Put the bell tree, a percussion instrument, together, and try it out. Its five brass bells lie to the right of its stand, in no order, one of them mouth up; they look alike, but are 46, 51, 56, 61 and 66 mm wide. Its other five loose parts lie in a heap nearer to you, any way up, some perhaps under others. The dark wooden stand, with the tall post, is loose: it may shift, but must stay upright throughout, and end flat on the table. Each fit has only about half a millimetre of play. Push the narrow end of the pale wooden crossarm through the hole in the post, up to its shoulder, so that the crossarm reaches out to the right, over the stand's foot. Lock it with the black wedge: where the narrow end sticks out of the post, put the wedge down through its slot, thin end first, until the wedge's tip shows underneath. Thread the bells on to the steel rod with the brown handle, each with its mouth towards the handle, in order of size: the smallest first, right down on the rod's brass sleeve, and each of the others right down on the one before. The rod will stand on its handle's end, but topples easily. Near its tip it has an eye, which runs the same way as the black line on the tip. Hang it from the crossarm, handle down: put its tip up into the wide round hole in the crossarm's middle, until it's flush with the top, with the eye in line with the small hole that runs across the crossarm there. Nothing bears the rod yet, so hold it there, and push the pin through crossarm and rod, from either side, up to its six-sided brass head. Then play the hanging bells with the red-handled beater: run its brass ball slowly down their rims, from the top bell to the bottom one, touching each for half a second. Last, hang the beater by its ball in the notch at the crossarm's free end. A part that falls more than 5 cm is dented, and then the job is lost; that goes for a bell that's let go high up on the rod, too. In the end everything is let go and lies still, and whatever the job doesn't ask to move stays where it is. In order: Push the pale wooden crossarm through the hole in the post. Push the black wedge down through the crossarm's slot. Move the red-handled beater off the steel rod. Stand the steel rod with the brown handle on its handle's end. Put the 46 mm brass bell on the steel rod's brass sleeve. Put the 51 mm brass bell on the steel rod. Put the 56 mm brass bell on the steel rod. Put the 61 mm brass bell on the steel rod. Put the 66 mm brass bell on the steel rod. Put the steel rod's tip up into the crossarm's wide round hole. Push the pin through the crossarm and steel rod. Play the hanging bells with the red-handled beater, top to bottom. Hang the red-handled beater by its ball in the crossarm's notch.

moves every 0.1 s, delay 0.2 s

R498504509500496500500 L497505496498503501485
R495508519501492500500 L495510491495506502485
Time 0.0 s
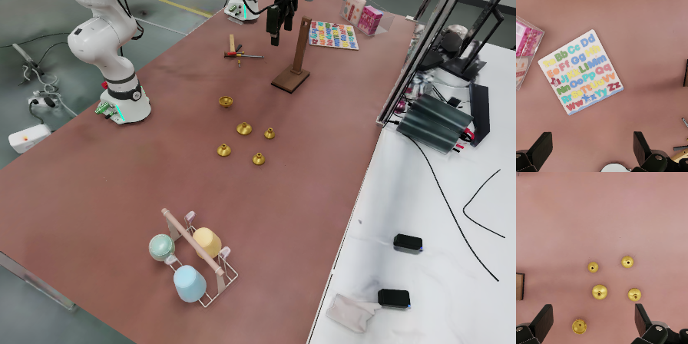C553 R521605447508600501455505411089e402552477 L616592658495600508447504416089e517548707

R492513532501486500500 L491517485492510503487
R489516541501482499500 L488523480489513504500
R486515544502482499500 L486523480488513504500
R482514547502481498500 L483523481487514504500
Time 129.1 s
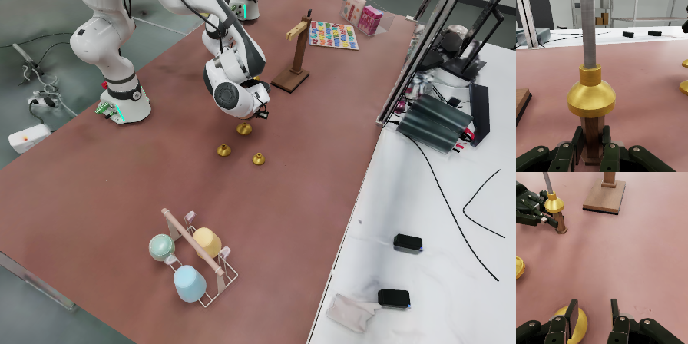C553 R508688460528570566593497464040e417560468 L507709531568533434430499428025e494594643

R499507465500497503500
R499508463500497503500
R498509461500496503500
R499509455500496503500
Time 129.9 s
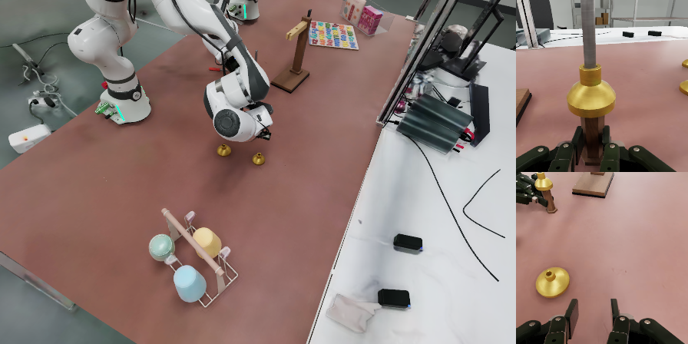C553 R510692438529570566593497463040e424568459 L507709531568533434430499428025e494594643

R497507469500496503500
R496507473500497503500
R495505481500497504500
R494504485499496504500
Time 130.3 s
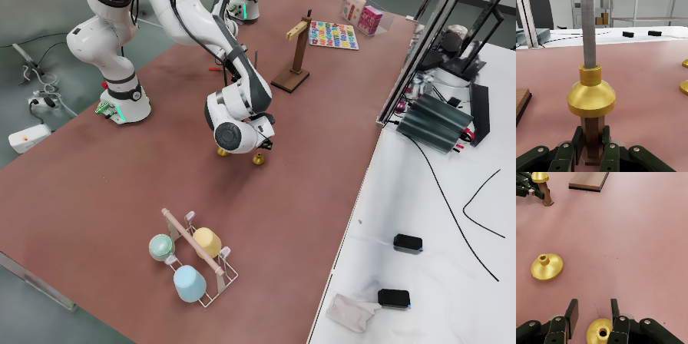C553 R511694429529569566593496464040e426572455 L507709531568533434430499428025e494594643

R494503487499496504500
R494502488499496504500
R494502487500497504500
R493502487500497504500
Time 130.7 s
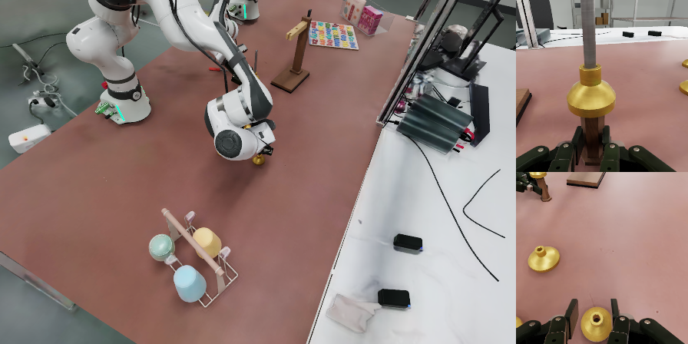C553 R512694426528569566593496464040e428574453 L507709531568533434430499428025e494594643

R493503486500497504500
R492503488499497504500
R492503491499497504500
R492502494499497504500
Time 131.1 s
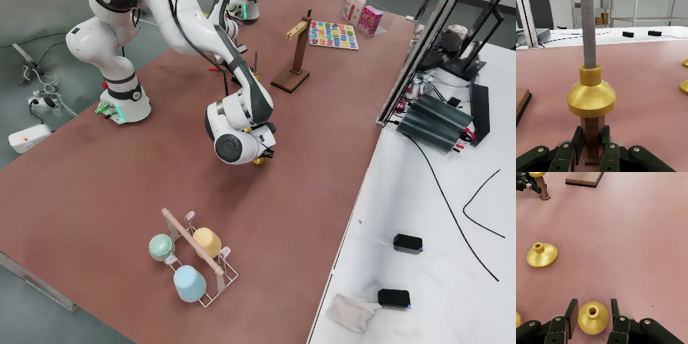C553 R512695422529569566593496464040e428576451 L507709531568533434430499428025e494594643

R492501497499496504500
R492501497499496504500
R492501497500496504500
R494501498500498504500
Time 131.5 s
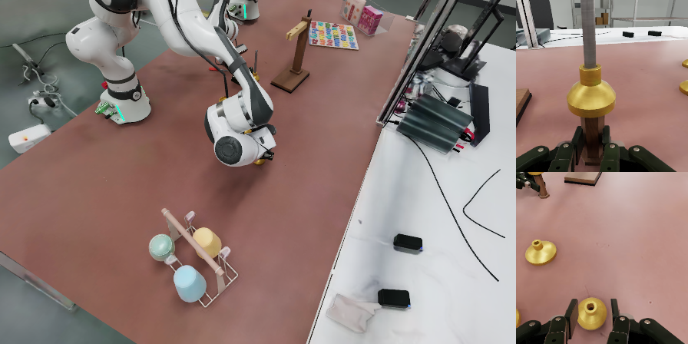C553 R512695422528569566593497464040e429577450 L507709531568533434430499428025e494594643

R496501498500499503500
R498501500
hold
R501500502
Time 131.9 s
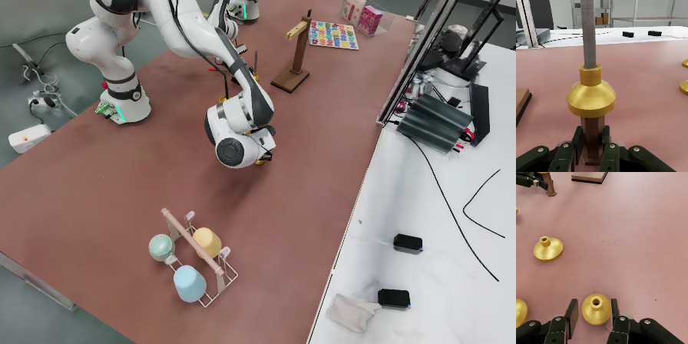C553 R510695420525570567594498467040e429577450 L507709531568533434430499428025e494594643

R501499502
hold
hold
hold
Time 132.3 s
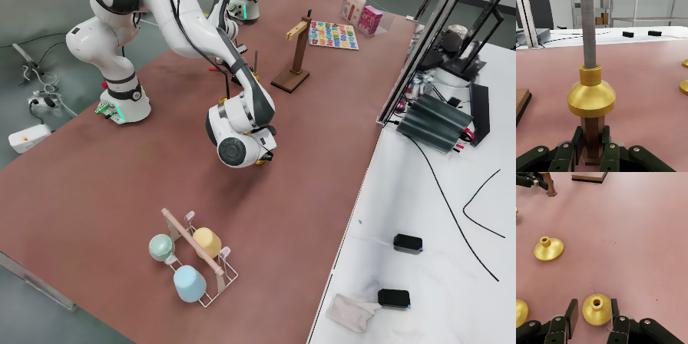C553 R510695421524570567594500467040e429577450 L507709531568533434430499428025e494594643

hold
hold
hold
hold
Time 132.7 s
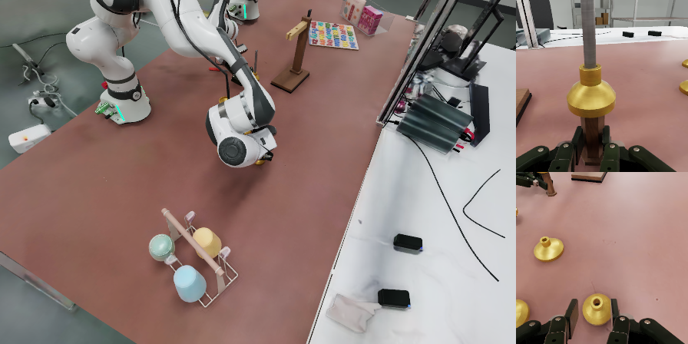C553 R510695421524570567594500467040e430578450 L507709531568533434430499428025e494594643

R501510506
R503519510
R504525513
R505526513
R506525512
R507520510
R507516508499502497500
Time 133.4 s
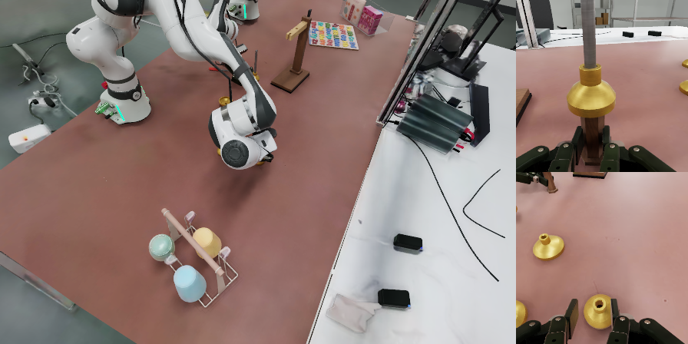C553 R510701424521571568595502468040e432580450 L507709531568533434430499428025e494594643

R507513507499502496500
R507512507500502496500
R507509506500502496500
R507509506500502496500
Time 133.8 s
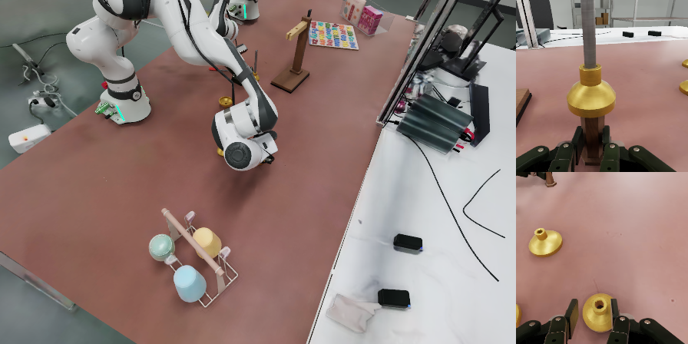C553 R510705425520571567595503468040e433581450 L507709531568533434430499428025e494594643

R507510507500502495500
R508509506500502495500
R507508506500502495500
R507506505500502495500
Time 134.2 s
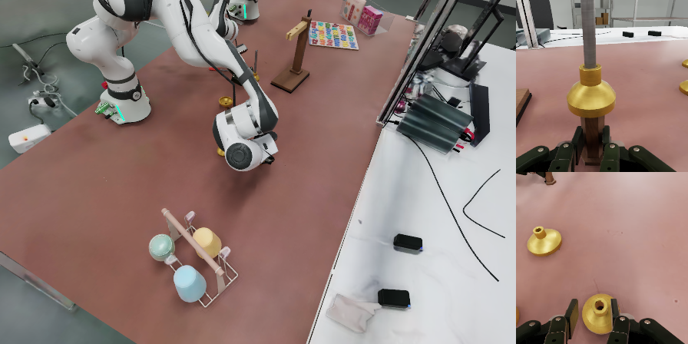C553 R511707426520571567595504468040e433582450 L507709531568533434430499428025e494594643

R507505504500502495500
R507504504500502495500
R507504504500502495500
R505503504500502496500
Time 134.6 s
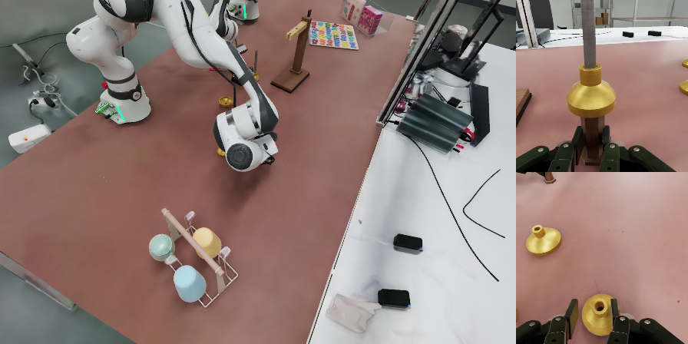C553 R511708427520571567595503468040e434582450 L507709531568533434430499428025e494594643

R502502503500501497460
R501500502500501498460
R500499501500501499460
R500497500500500500477
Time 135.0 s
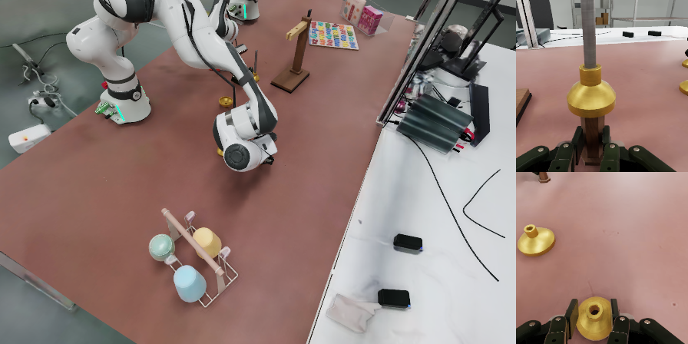C553 R512709428524571567594500467023e434582450 L507709531568533434430499428025e494594643

R500497500500500500480
R499497500500500500480
R499497500500500500480
R499497500
R499497500
R499497500
R499497500
R499497500
R499498500
R499498500
hold
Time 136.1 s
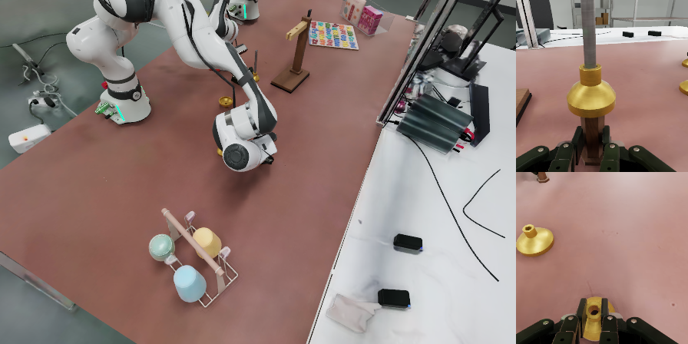C553 R513709428524571566594499466020e434582451 L507709531568533434430499428025e494594643

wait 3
R499496500
R499492500
R499475500
R499459501
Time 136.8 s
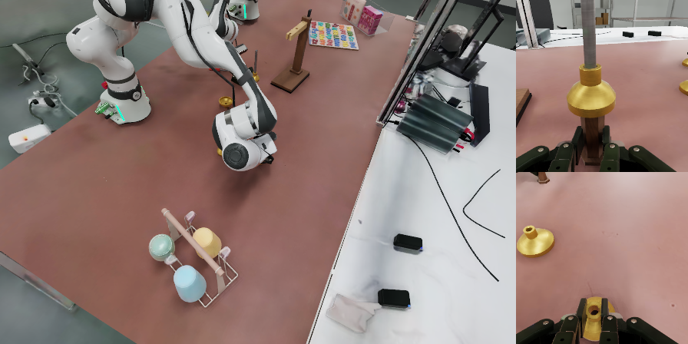C553 R513708428525571566594499466020e433581451 L507709531568533434430499428025e494594643

R495451519
R491449537
R487458549501499503490
R485468554500499504490
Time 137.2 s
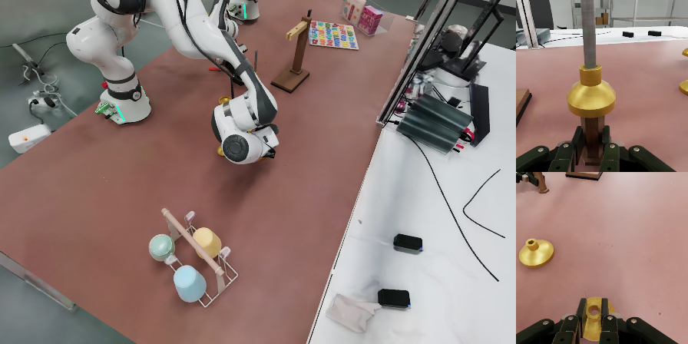C553 R514697430527570566594496466020e429575454 L507709531568533434430499428025e494594643

R486477552499499504490
R489488534498500504490
R490489532498500503490
R492487531498501503490
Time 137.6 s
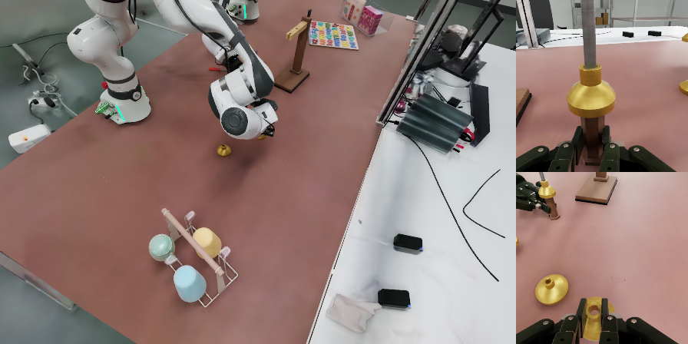C553 R512687446526569568594497467020e422566461 L507709531568533434430499428025e494594643

R493484536498501503490
R495486528498501503490
R496483531
R495482533
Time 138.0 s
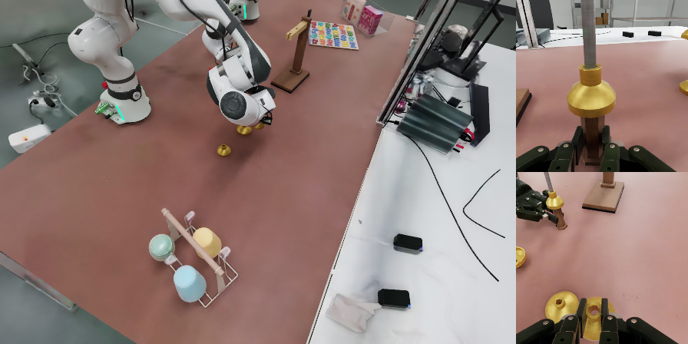C553 R510684455524570568595498468020e417561465 L507709531568533434430499428025e494594643

R495480538
R497484529
R497482531
R498481533
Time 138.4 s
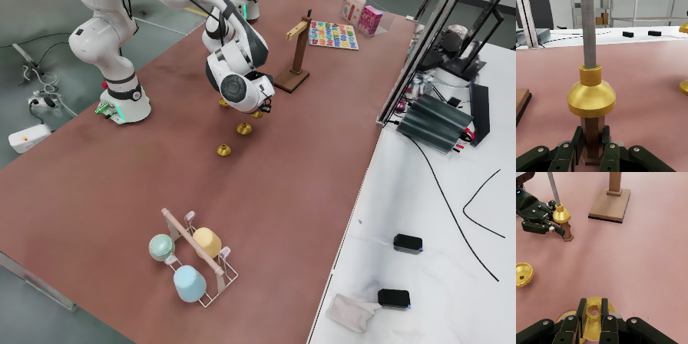C553 R508679466523570567595499469020e412557470 L507709531568533434430499428025e494594643

R498479538
R500482529
R500481531
R500479533501503500490
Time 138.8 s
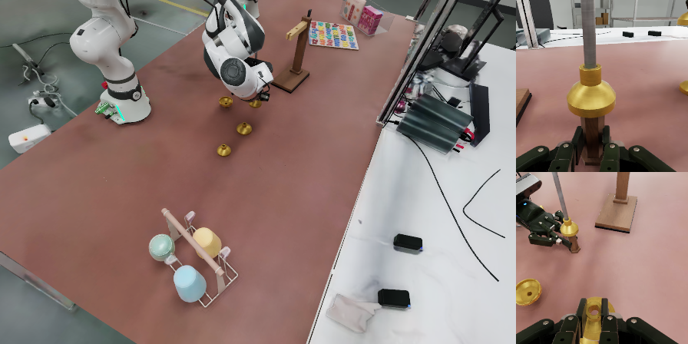C553 R506675476522571567595499469020e406554474 L507709531568533434430499428025e494594643

R501477539501503500490
R503481531501504500490
R503479533501504499490
R503477535501504499490
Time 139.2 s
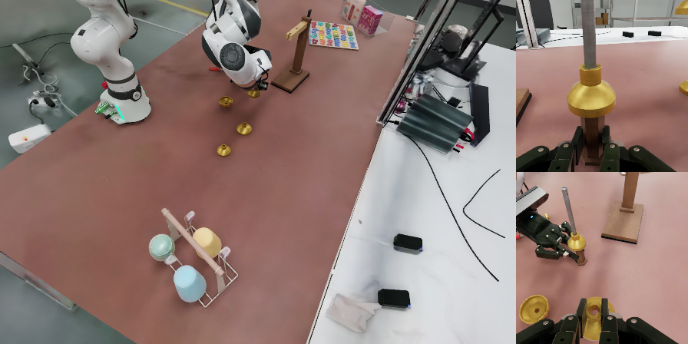C553 R505671485522571567595499470020e401552478 L507709531568533434430499428025e494594643

R502475541501504500490
R503479532501503500490
R503478534502503500490
R503476536502503499490
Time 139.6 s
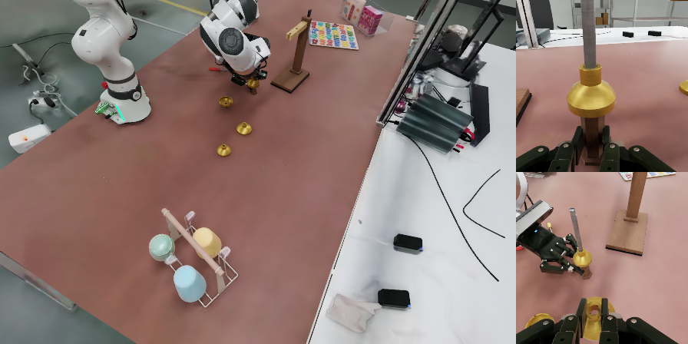C553 R504666496522572566595499470020e395550481 L507709531568533434430499428025e494594643

R503474541502504500490
R504479532502504500490
R503478533502504500490
R504478531502504499490
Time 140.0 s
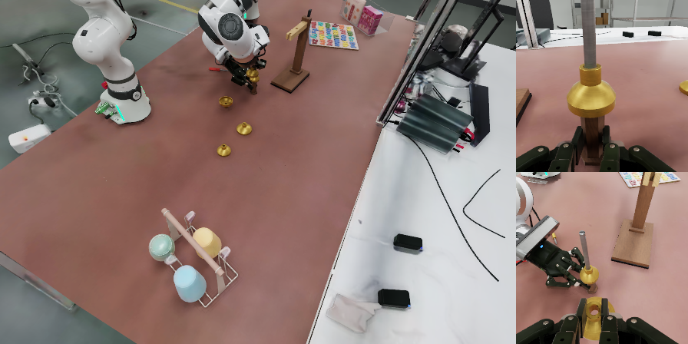C553 R503662506522572566595499470020e390549483 L507709531568533434430499428025e494594643

R504478531502503499490
R504479530502503500490
R505480527502503500490
R506484519503503500490
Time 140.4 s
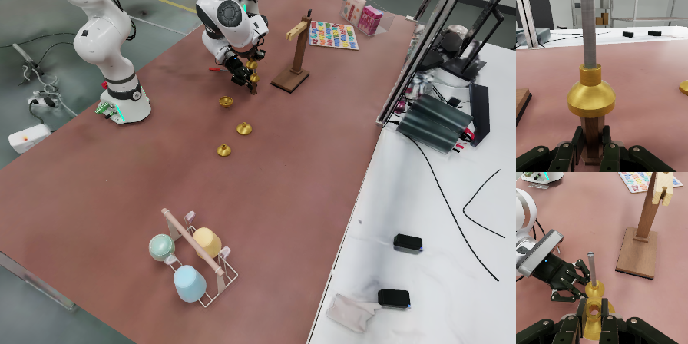C553 R502658513522572566595498470020e386548485 L507709531568533434430499428025e494594643

R506485516503503500490
R507487514503504500490
R507487514503504500490
R507486516503503500490
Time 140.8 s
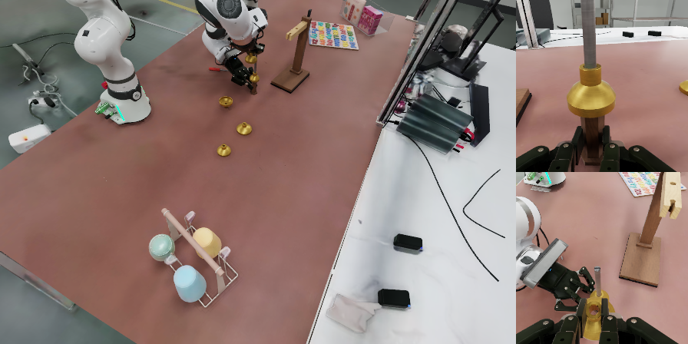C553 R501656517522572565595499470020e384548486 L507709531568533434430499428025e494594643

R506485516503503499490
R507485516503503499490
R507485514503503500490
R506487512503503500490
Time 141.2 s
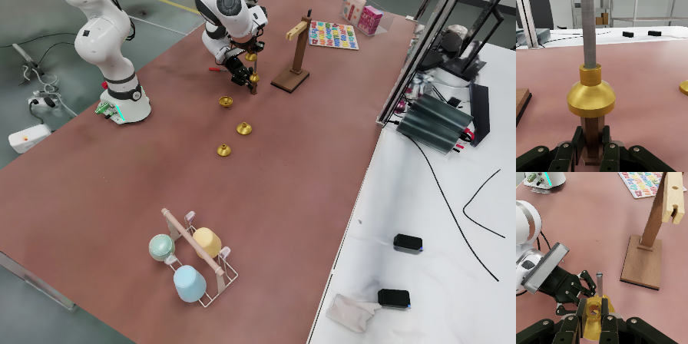C553 R501655520522572566595498470020e383548486 L507709531568533434430499428025e494594643

R507488509503503500490
R507489508503503500490
R507489507503503500490
R508489507503503500490
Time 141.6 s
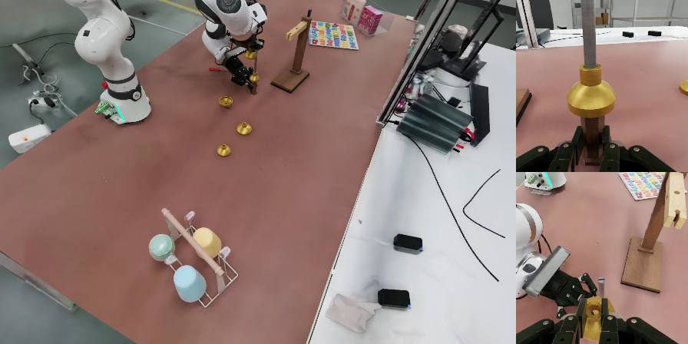C553 R501654521522572566595498470020e382548487 L507709531568533434430499428025e494594643

R507490506502503500490
R506492504
R505495502
R505497500
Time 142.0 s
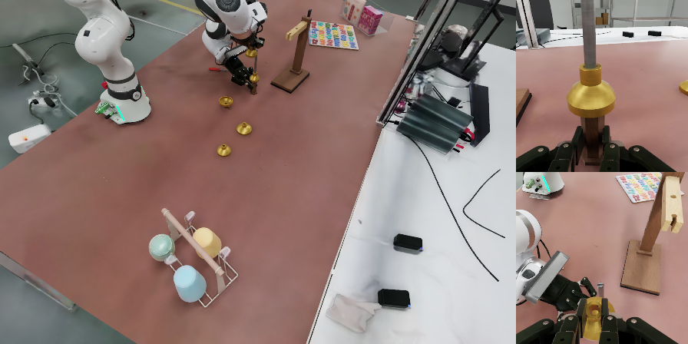C553 R502652523524571566594499467020e382548487 L507709531568533434430499428025e494594643

R504499499
R503501499
R502502500
R501502501
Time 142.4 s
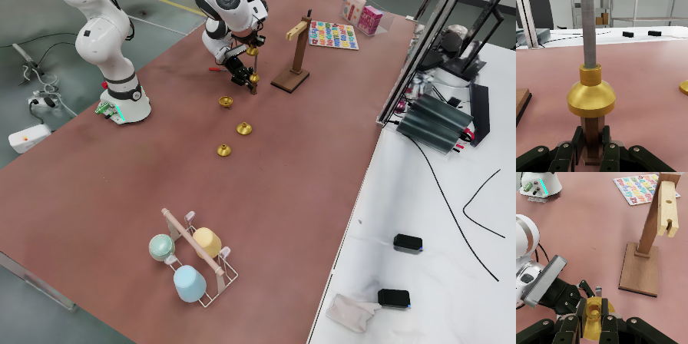C553 R502651523525571566594499466020e381548487 L507709531568533434430499428025e494594643

R501502501
R501502501
R501502500
R501502500
R501502500
R501502500
R501502500
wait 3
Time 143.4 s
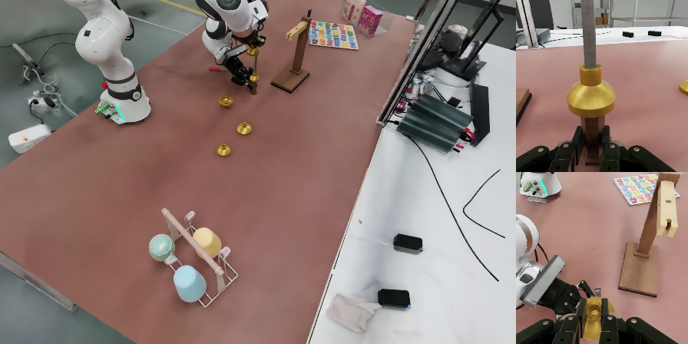C553 R503652523524571566594499466020e382548487 L507709531568533434430499428025e494594643

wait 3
R503499510
R506499520500499499490
R506499519
R509502523
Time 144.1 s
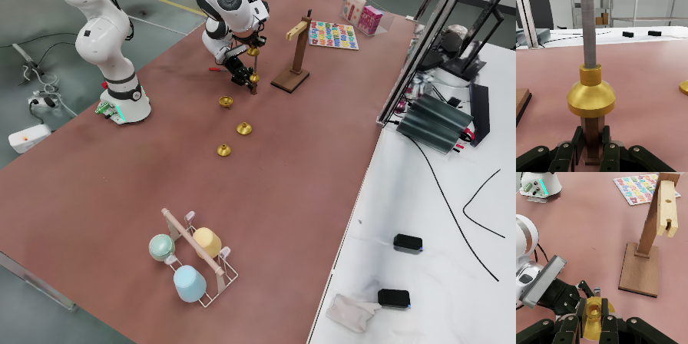C553 R503651524524571567594499467020e383548487 L507709531568533434430499428025e494594643

R510504521
R510504516
R509506514
R509507511
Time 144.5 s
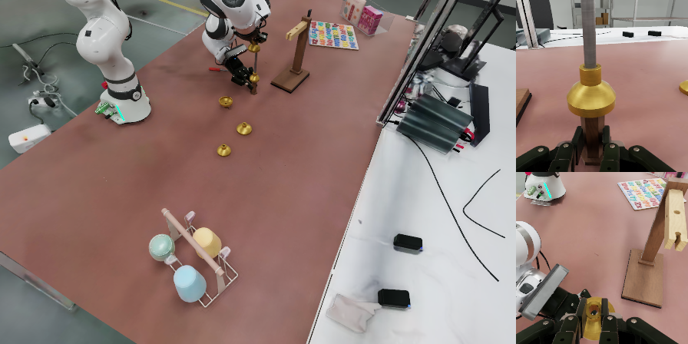C553 R504651530523570568595499469020e385548487 L507709531568533434430499428025e494594643

R508509508
R507510506
R506508504
R505508502
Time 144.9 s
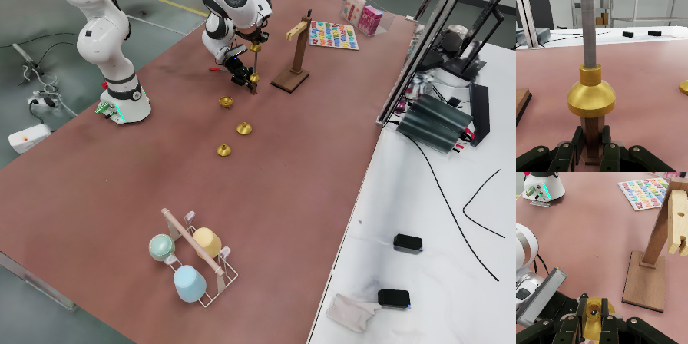C553 R505653533522570568595500469020e387548488 L507709531568533434430499428025e494594643

R505509502
R504509502
R504509502
R503508501
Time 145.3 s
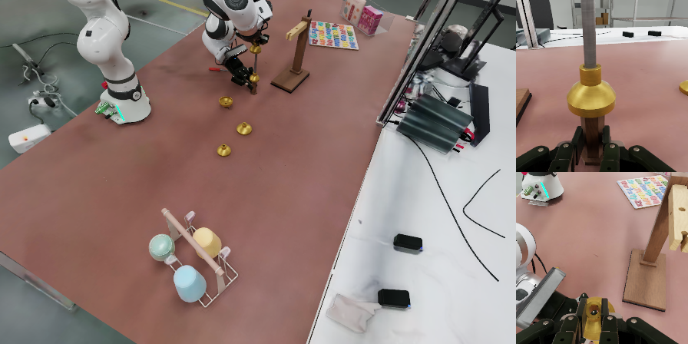C553 R506655533522570568595501468020e388548488 L507709531568533434430499428025e494594643

R503507501498500497490
R503506501498500497490
R503505501498500497490
R503504501499500497490
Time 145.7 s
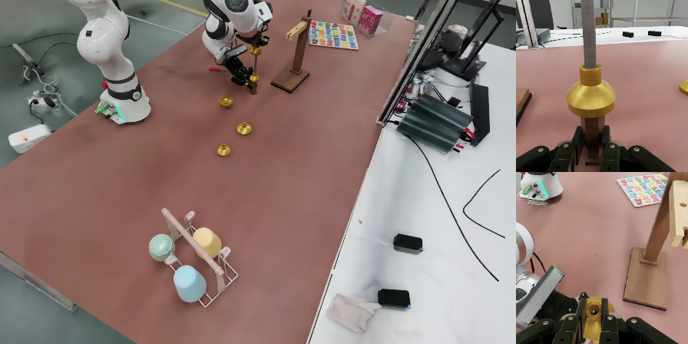C553 R506656533522570567595501468020e389549488 L507709531568533434430499428025e494594643

R503503501499500497490
R503503501499500497490
R503503501498500497490
R502503501
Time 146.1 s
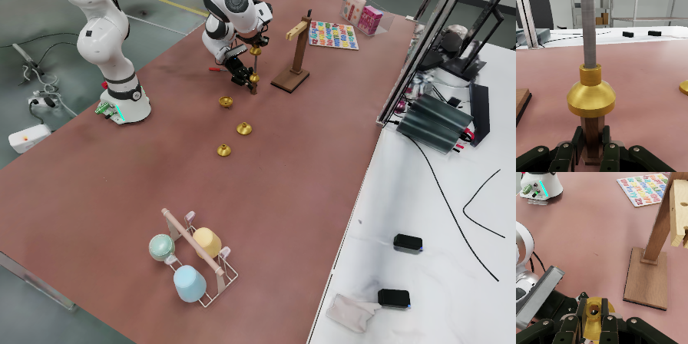C553 R506656533522570568595501468020e389549488 L507709531568533434430499428025e494594643

R501502500
hold
hold
R499500498
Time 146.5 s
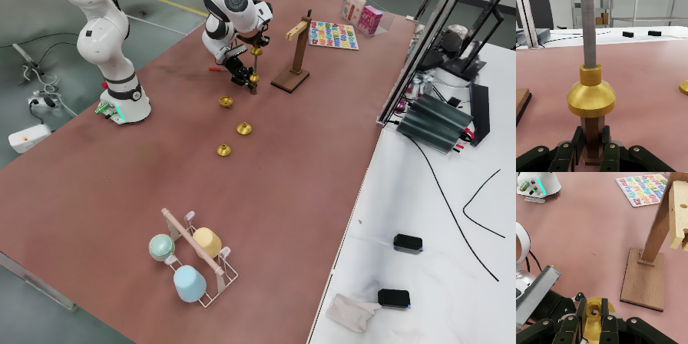C553 R507657534524571566595498468020e390549488 L507709531568533434430499428025e494594643

R498500498
R498500499
R498500499
R498500499
R498500499
hold
hold
hold
hold
R500499499
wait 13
R499500500
R499501500
hold
R499503500
R499503500
R499504500
R499505499
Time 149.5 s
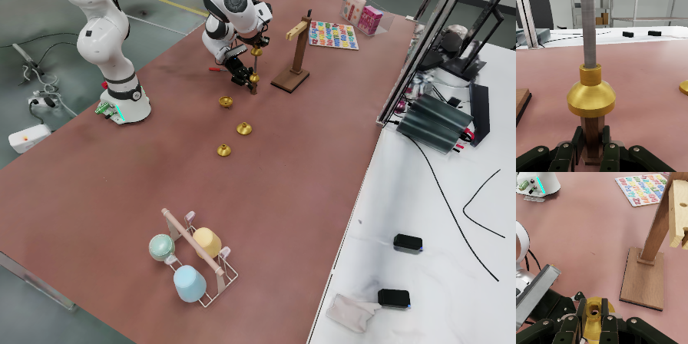C553 R507657533524571566595498468020e390549488 L507709531568533434430500428025e494594643

R500506499
R500506499
R501507500
R501507500
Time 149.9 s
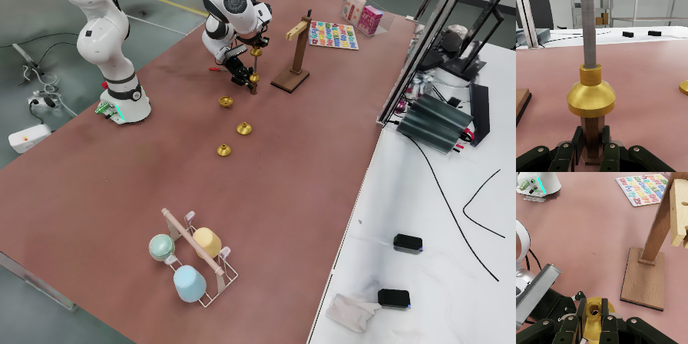C553 R506658533524571567595498468020e390549488 L507709531568533434430500428025e494594643

R501508500
R502507500
R502507500
R502507500
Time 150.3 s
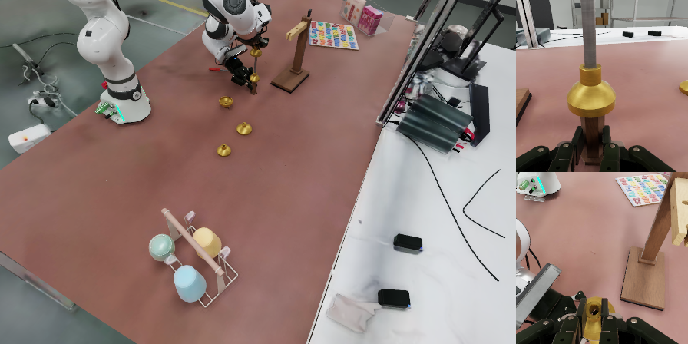C553 R506658533524571567595498468020e390549488 L507709531568533434430500428025e494594643

R502507500
R501507500
R501507500
R501507500
R501506500
R501506500
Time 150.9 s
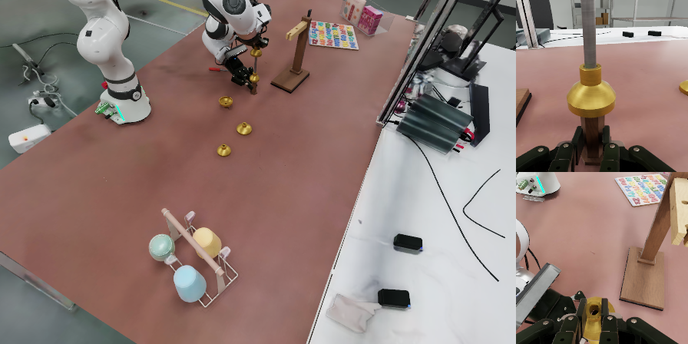C553 R506658533525571566595497468020e390549488 L507709531568533434430500428025e494594643

R501506500
R501506500
R501505500
R501503500
R502498500
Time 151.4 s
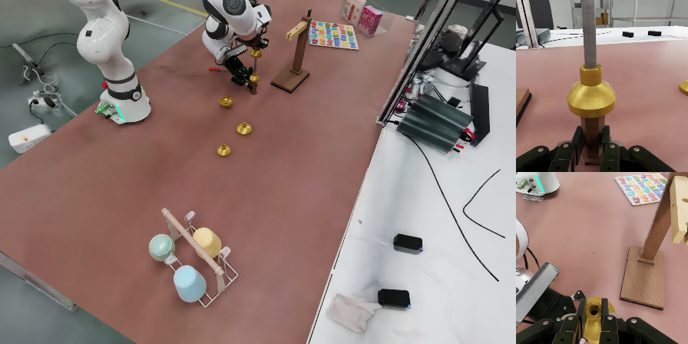C553 R506661533524571566595498468020e391549488 L507709531567533434430500428025e494594643

R502493501
R502491500
R502491500
R501492500
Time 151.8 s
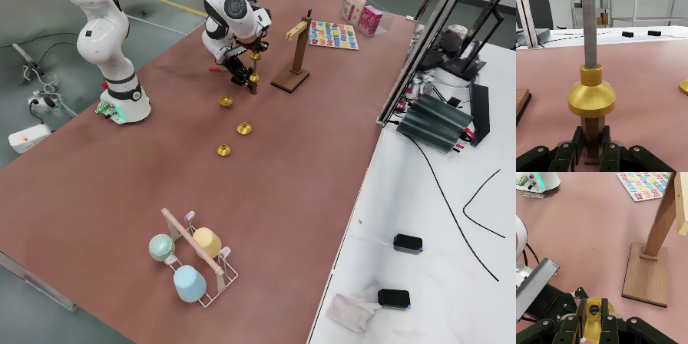C553 R506662533523571566595499468020e392549488 L507709531567533434430500428025e494594643

R500493500
R499494500
R499494500
R499495500
R499496500
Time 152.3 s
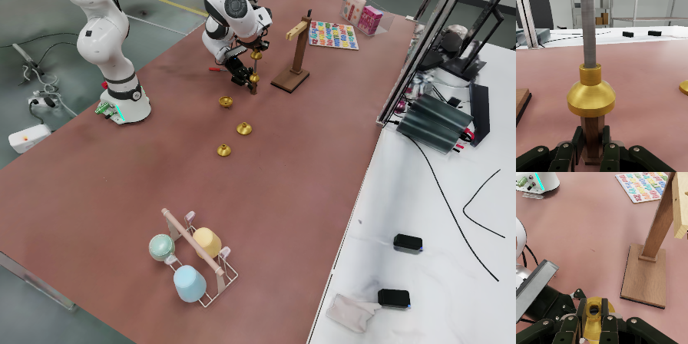C553 R507661533524571566595498468020e392549488 L507710531568533434430500428025e494594643

R498498500
R498500500
R497501500
R497502500
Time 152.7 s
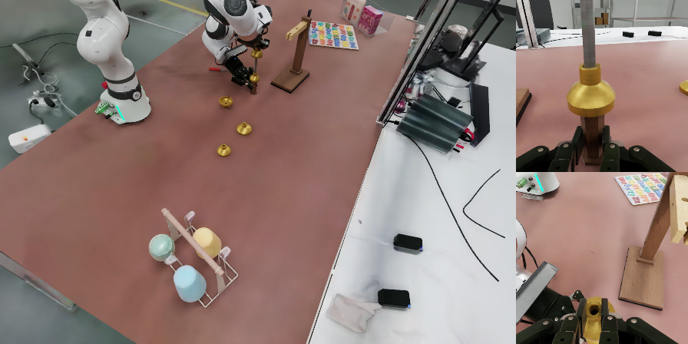C553 R507660533525571566595497468020e392549488 L507709531568533434430499428025e494594643

R497502500
R497504500
R498507500
R498515500
R498523500
R498532500
R500539500
R501545500
R502548501
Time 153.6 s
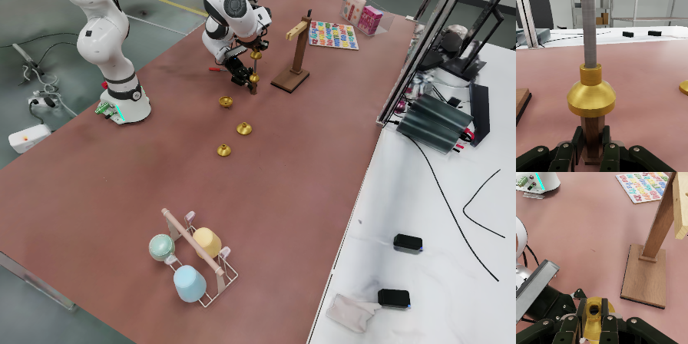C553 R506663533524571566595498468020e393549488 L507710531568533434430500428025e494594643

R502548501
R503545501
R503537501
R503533501
